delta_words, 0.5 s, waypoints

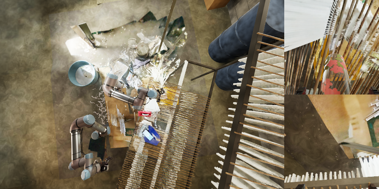R -382 1086 -739, 44 87 -23, 43 2 90, 88. L 214 1024 52, 43 90 -1, 2 0 100, 88. Camera 1510, 0 100 7, 100 0 0

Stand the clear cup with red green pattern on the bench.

L right 24 up 1 away 6 ccw 2
